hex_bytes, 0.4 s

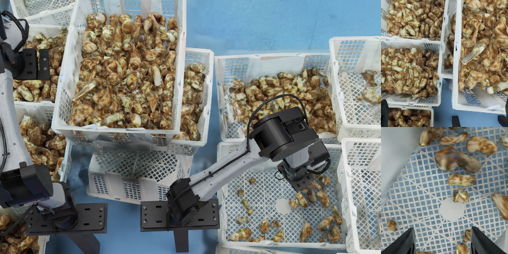R 340 1443 530, 23 97 12, 57 -3 -82, 48. L -386 925 613, -3 87 49, 100 1 5, 98. Camera 1627, 0 90 44, 100 0 0

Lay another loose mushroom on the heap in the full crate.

7509028E57D07DA8A583C800800800800800800000
